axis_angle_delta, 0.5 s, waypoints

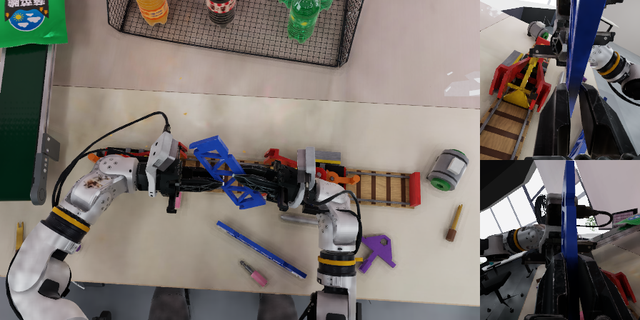R 299 -23 169, 16 94 29, 92 -3 -39, 8. L 291 15 151, 0 -100 -8, -91 -4 42, 8. Camera 139 -29 850, 26 1 -97, 3 -100 0

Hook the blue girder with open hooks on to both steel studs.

right position: 0.0 0.1 0.0; rotation: -0.04 0.17 -0.99 0.1; gripper: 0.0
left position: 0.0 0.0 0.0; rotation: 0.17 0.30 -0.94 0.1; gripper: 2.1
